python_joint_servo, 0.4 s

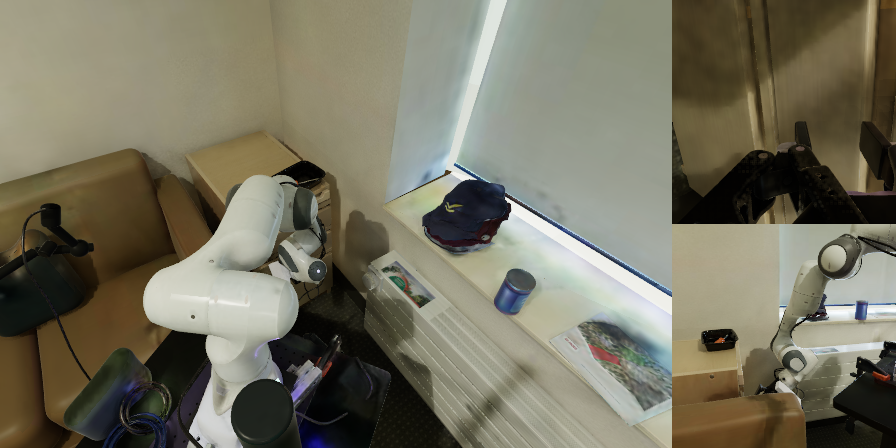R joints 16 87 1 -79 128 143 -75, 564 262 -254, 39 64 -67, 39 54 75, 40. Camera -252 -319 938, 66 29 -70, 40 -92 0
arm.servo_j([0.288, 1.511, 0.015, -1.373, 2.236, 2.494, -1.310])
arm.gripper.move(0.040)

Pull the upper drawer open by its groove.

arm.servo_j([0.247, 1.111, 0.012, -1.847, 2.258, 2.327, -1.441])
